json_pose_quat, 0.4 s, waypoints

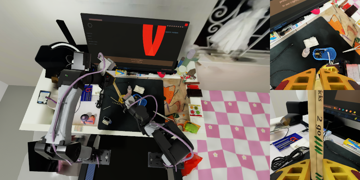R 331 64 145, 68 73 -11, 73 -68 1, 13. L 370 101 310, 40 -61 -68, -66 -71 25, 5. Camera 46 -19 901, 41 1 -91, 5 -100 2
{"right": {"position": [0.331, 0.064, 0.145], "rotation": [0.263, -0.681, -0.299, -0.615], "gripper": 0.013}, "left": {"position": [0.370, 0.101, 0.310], "rotation": [0.249, 0.870, -0.290, 0.311], "gripper": 0.005}}

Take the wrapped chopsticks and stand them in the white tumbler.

{"right": {"position": [0.309, 0.028, 0.115], "rotation": [0.216, -0.778, -0.292, -0.513], "gripper": 0.035}, "left": {"position": [0.358, 0.163, 0.335], "rotation": [0.200, 0.904, -0.211, 0.313], "gripper": 0.000}}
